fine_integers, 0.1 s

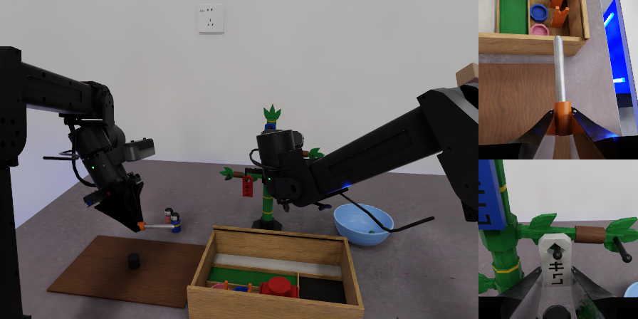R 484 -28 184, 96 -7 -26, -7 -100 1, 24. L 279 245 144, -20 -50 -84, -98 1 22, 13. Camera -195 -17 478, 92 14 -38, 15 -99 0
48357,-2752,18370,24545,-736,18783,2380,27918,24522,14416,18811,-17925,2880,1348

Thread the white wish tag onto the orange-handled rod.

48331,-2743,18827,24578,-808,18873,1366,27923,24531,14421,18822,-17944,2864,0
